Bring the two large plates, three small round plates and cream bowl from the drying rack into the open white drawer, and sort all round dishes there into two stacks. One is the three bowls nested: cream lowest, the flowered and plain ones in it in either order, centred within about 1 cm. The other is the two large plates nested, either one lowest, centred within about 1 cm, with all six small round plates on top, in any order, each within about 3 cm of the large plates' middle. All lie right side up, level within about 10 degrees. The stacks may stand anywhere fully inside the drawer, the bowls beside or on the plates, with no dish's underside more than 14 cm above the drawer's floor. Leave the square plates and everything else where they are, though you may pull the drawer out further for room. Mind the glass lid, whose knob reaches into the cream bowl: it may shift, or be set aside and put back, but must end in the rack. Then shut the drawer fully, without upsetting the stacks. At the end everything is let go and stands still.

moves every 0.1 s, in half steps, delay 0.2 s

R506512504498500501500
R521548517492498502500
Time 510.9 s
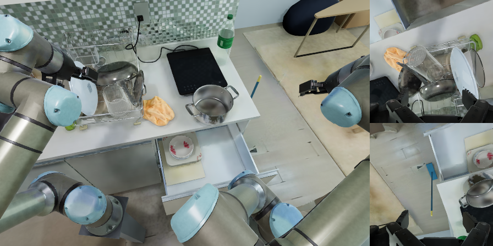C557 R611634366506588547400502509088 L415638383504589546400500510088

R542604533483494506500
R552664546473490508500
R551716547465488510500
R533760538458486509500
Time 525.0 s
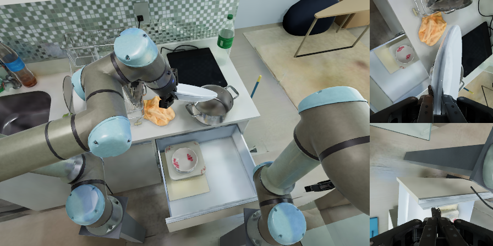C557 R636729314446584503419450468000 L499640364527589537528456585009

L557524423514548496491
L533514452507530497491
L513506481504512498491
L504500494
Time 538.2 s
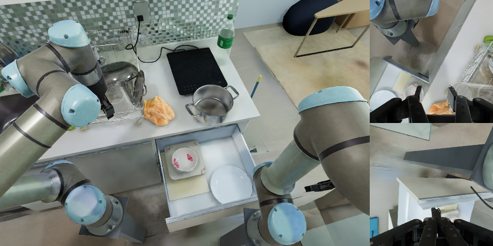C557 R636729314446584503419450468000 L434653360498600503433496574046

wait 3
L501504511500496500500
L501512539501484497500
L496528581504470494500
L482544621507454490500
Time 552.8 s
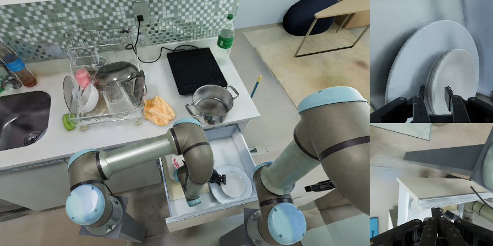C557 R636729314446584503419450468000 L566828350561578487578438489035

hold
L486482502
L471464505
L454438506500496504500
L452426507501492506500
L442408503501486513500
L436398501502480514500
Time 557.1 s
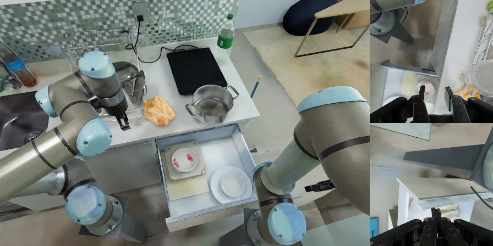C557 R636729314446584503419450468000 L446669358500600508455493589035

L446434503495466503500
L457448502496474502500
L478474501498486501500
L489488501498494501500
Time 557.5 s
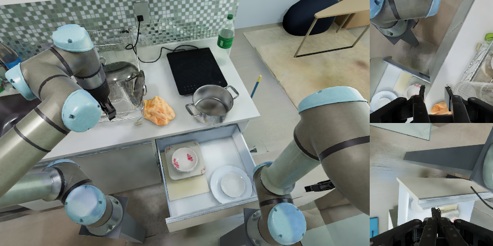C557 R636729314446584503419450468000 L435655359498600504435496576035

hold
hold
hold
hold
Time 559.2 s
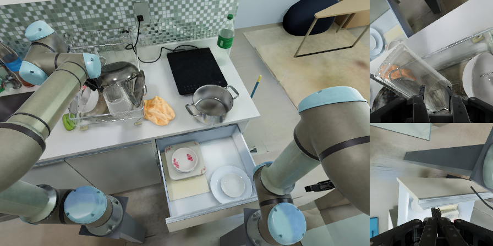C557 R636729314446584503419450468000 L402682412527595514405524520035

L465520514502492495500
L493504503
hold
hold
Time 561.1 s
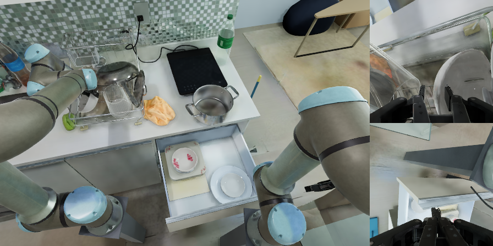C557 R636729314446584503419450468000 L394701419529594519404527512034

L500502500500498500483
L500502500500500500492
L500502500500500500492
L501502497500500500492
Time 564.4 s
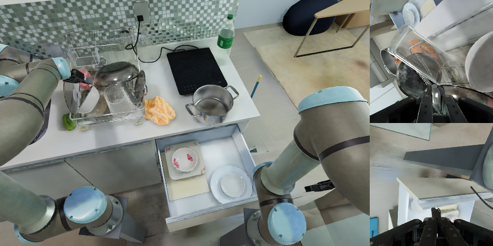C557 R636729314446584503419450468000 L398676416567570524426560531006

L490512493498504514500
L492510493498504514509
L492512493498504514509
L491514491499506516508
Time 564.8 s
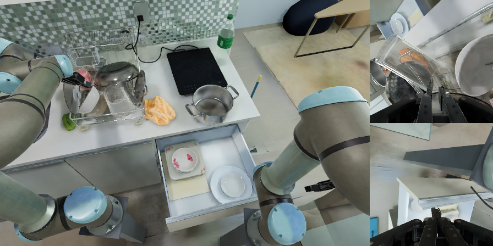C557 R636729314446584503419450468000 L397678415560577521421552532014

L492514493498506514500
L493512494498504514500
L496508495498502510500
L496506495500502509508
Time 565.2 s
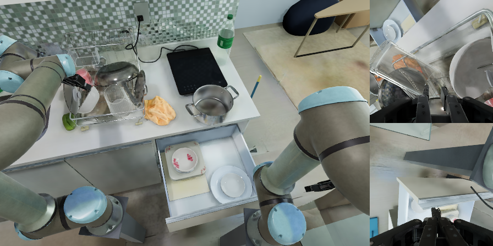C557 R636729314446584503419450468000 L395681413553583518418545534023

L496506495499504507508
L494508496500504509507
L494506496500504509500
L495506498500502509500
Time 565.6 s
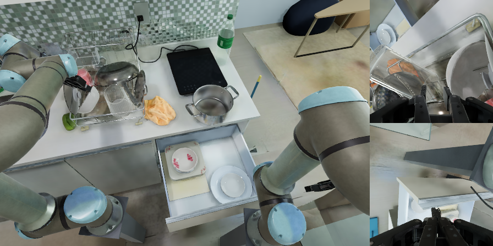C557 R636729314446584503419450468000 L394683412548586516416540536031

L496506495499502507500
L496506497498502505500
L496504497498502505500
L498504496499502507500
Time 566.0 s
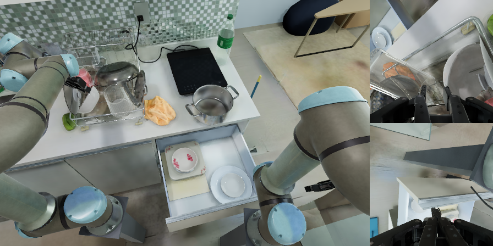C557 R636729314446584503419450468000 L393684412545588515414537536031

L496504497501502506500
hold
L497502499499502503505
L499504498499500503505
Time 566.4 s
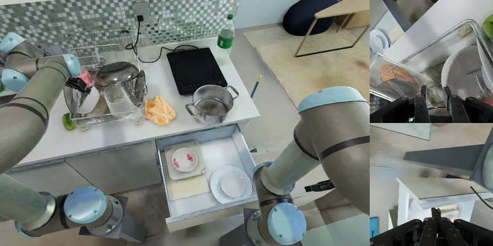C557 R636729314446584503419450468000 L393684411542590514414534537031

L498504496498502505500
L497504499
L496502497498502505500
L497502499500502504500
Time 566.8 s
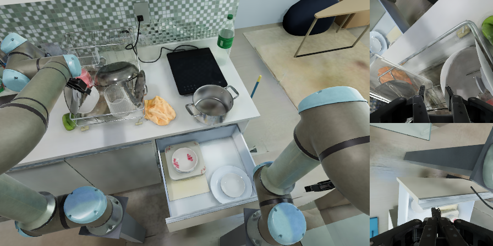C557 R636729314446584503419450468000 L392685411540591513413533538036

L496504497501502506500
L497502499
hold
hold
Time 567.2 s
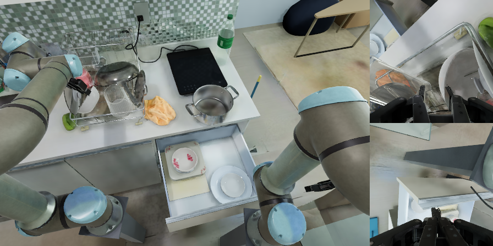C557 R636729314446584503419450468000 L392686411537592513413530539036

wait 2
L500512504495496504500
L499524507495494509500
L501532511493492512500
L501524506495494509500
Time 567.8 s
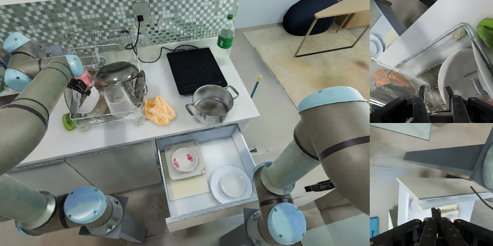C557 R636729314446584503419450468000 L392687411535593512412529537036

L501526506495496504500
L501528506499496503500
L503536507497498504500
L504534505
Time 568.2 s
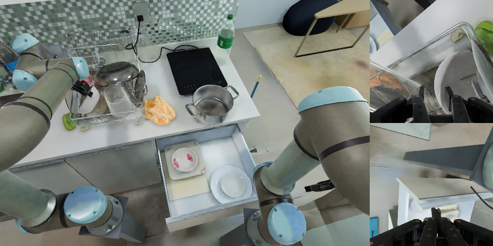C557 R636729314446584503419450468000 L392692412530595511409525533036

L503532505496498502500
L503530505
L505532506
L504524503
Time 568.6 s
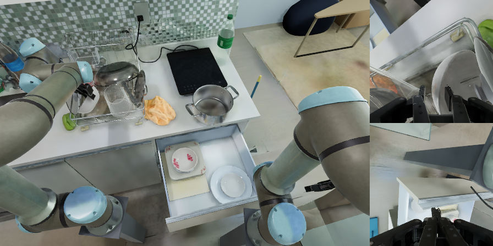C557 R636729314446584503419450468000 L392697414529595510408524532036

L503514501500500500464
L500504500500500500464
L500502500500500500467
L500502500500500500482
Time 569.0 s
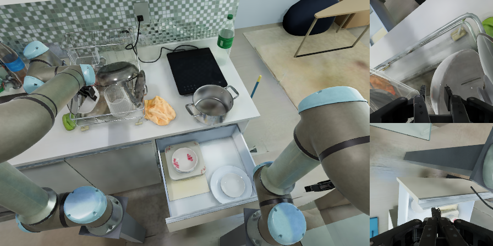C557 R636729314446584503419450468000 L393701414528595510408524531018

L499502498500500500488
L499502498500500500488
L499500498500500500488
hold
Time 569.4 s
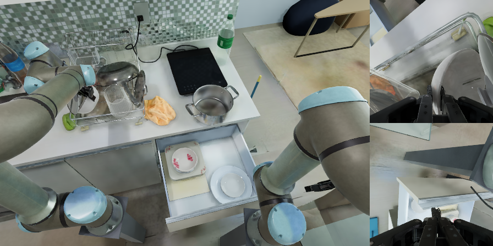C557 R636729314446584503419450468000 L393701414529595510408524532013

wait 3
L503498501498498492490
L505494502499498483490
L506482508502492475490
L506470513505486473490
L506458517507482472491
L503452516508482474492
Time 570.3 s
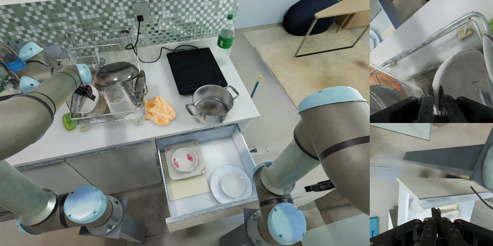C557 R636729314446584503419450468000 L394699414538592511410534529009

L504450514508488474493
L504448509508492474494
L503448505509496472494
L499450503507498468494
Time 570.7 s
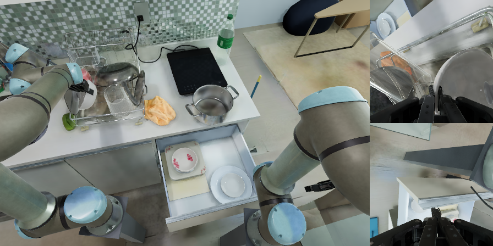C557 R636729314446584503419450468000 L394691417551584519415547522006

L504454503507500468494
L511456504506502471494
L521458503509502481494
L524456504509502487494
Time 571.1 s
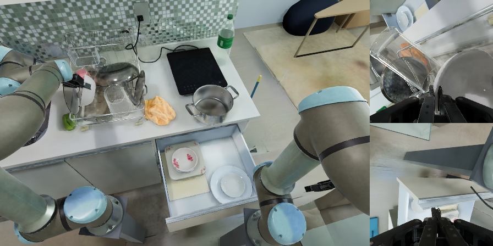C557 R636729314446584503419450468000 L395682417566572523425561524006

L528458503510502498494
L529458502510504502494
L529454495510504507494
L527450492510504507494
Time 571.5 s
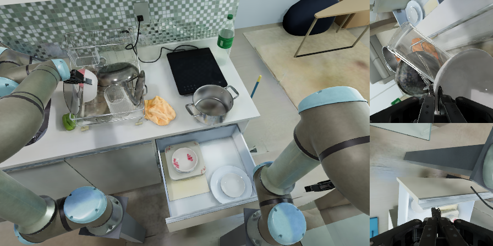C557 R636729314446584503419450468000 L400674417570566527429564529006

L522428472503498505494
L521408455498494505494
L510410442486482509494
L504428443482474513494
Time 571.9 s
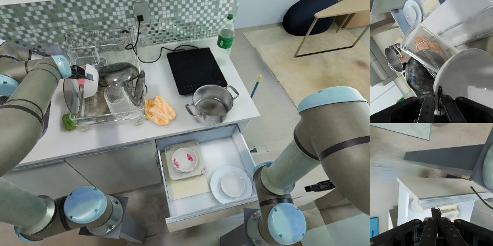C557 R636729314446584503419450468000 L404662413568568528427561530006

L497450446477466517494
L498454448477466517494
L497462451477466517494
L497460451476466515494
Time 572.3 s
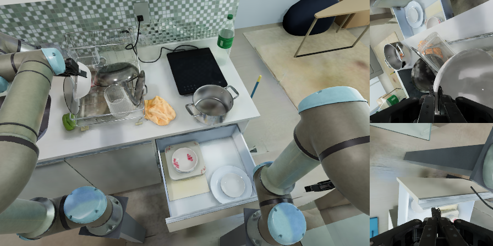C557 R636729314446584503419450468000 L404652404557576531418557511006

L497460451477466517494
L496458449476466515494
L496460449477468517494
L495458452477468517494
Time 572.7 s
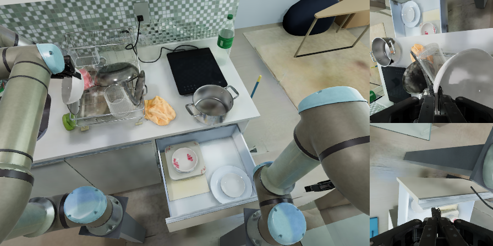C557 R636729314446584503419450468000 L403644393540587528413546482006

L497460451477468517494
L497458451477466517494
L496460449476466515494
L496458449477466517494
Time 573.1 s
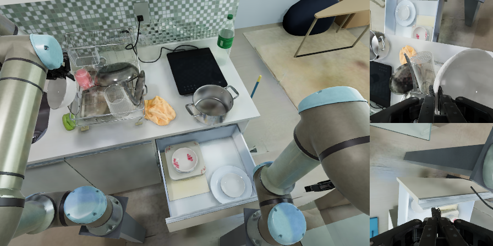C557 R636729314446584503419450468000 L402637384525594521415532458006

L496460449478466515494
L497460451479468516494
L497468461482474513494
L499474470485480511494
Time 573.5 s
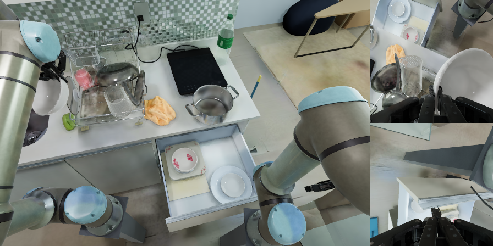C557 R636729314446584503419450468000 L401630374511599511424516437006

L500486485492488506494
L502494495496494502494
L501500502
hold
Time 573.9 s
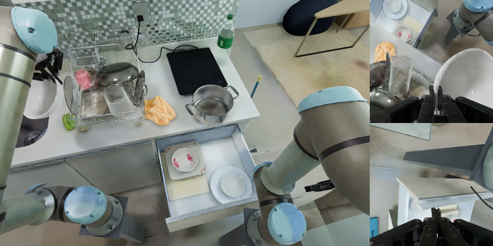C557 R636729314446584503419450468000 L401627370505600505430508429006

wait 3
L508502507
L528512518
L558530535497502499494
L594550549494504501494
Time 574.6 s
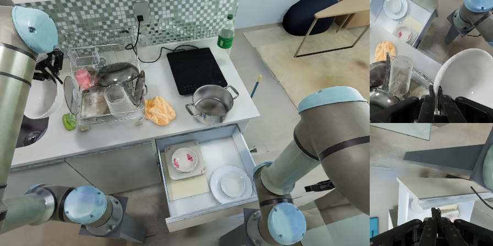C557 R636729314446584503419450468000 L402627371506600505430508429006

L624566557489504501494
L655578553490504502494
L680592540488504503494
L702600521489504505494
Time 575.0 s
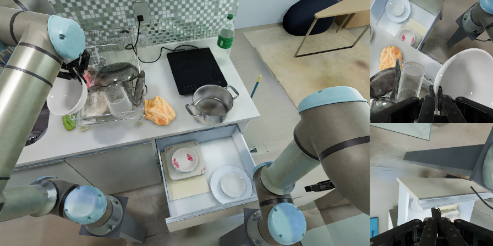C557 R636729314446584503419450468000 L419636380506600501428505430006

L713608498490504507494
L718612471491504509494
L712614443492504511494
L697610421492504511494
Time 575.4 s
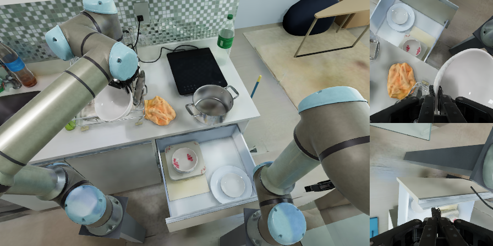C557 R636729314446584503419450468000 L460657382502600494426498432006

L676604404494504511494
L652598396496504511494
L624586396499502512494
L595572405500502509494
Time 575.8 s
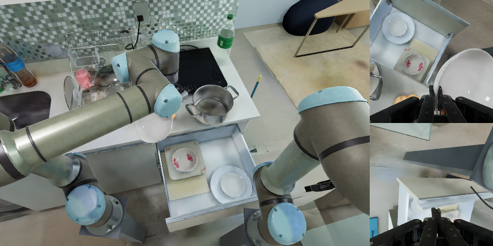C557 R636729314446584503419450468000 L490674369496599490425491434006

L566554425501502506494
L539534451
L516516477
L504504494
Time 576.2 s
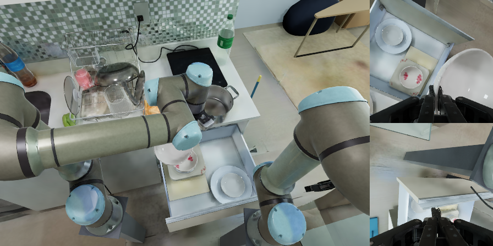C557 R636729314446584503419450468000 L507686353491599490425487435006

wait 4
L504508500
L521526503499498503494
L545556506496494502494
L567590506495490503494
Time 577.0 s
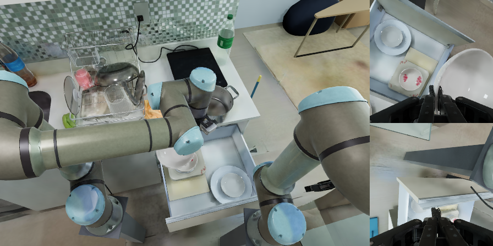C557 R636729314446584503419450468000 L509688351490599490425486435006

L580622507493486503494
L585654507492484506494
L586680504490482507494
L581702498489482505494
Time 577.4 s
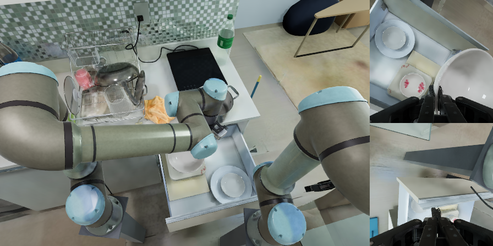C557 R636729314446584503419450468000 L521705352489598486430483431006

L566722491489480505494
L548736484490478507494
L524744476491478509494
L505742469489480510494
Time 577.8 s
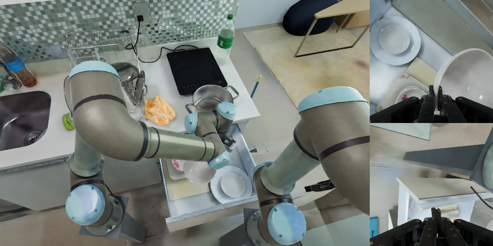C557 R636729314446584503419450468000 L535747352488597478441475424006

L487730462490480507494
L468716460491480509494
L455692459493482508494
L448666460493486508494
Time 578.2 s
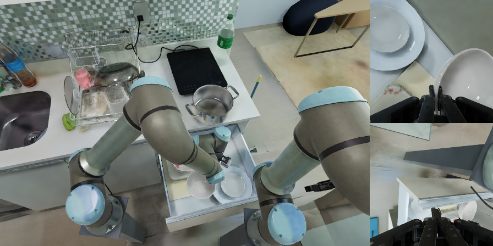C557 R636729314446584503419450468000 L535785346486595471451468419006

L453632465494488505494
L460598472495490504494
L474560481497494504494
L489526492
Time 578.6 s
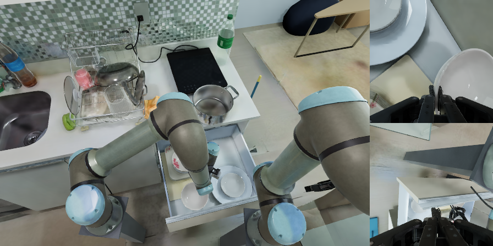C557 R636729314446584503419450468000 L526816339485593465461462416006

L498506496
hold
hold
hold
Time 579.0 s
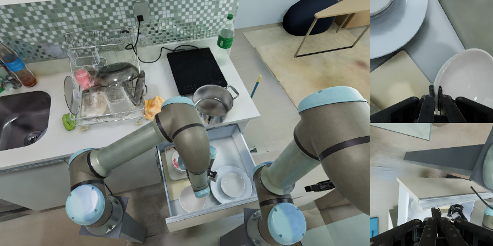C557 R636729314446584503419450468000 L524819338485592465462461416006

L500512496
L503522492
L505532491497498499494
L506524493
L504526494
L504526494
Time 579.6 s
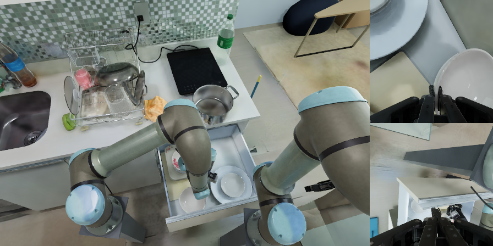C557 R636729314446584503419450468000 L525823337485592464462461416006

L505532491
L504522494
L501518497
L500516500
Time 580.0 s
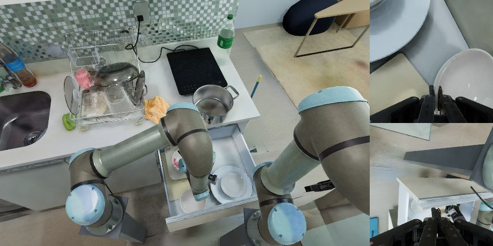C557 R636729314446584503419450468000 L525828335485592463463461416006

L500514500498500501529
L503506501498500501529
L501500502498500501528
L498500501500500500517
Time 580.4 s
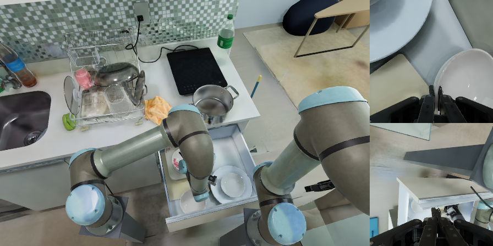C557 R636729314446584503419450468000 L525830335485592463463460416012

L500500500500500500505
L500502500
hold
hold
